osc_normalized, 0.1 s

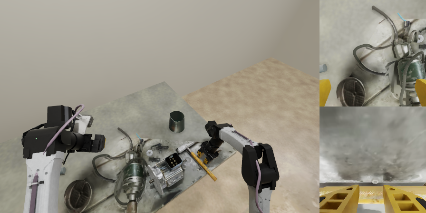R 374 -179 24, -17 27 -95, -81 -58 -2, 26. L 279 354 319, 50 -1 -87, -2 -100 0, 94. Camera -42 67 874, 69 1 -72, 4 -100 2

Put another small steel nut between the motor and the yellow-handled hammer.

[-0.003, -0.002, -0.010, -0.002, 0.009, -0.001, 0.43, 0.000, 0.000, 0.000, 0.000, 0.000, 0.000, -1.00]
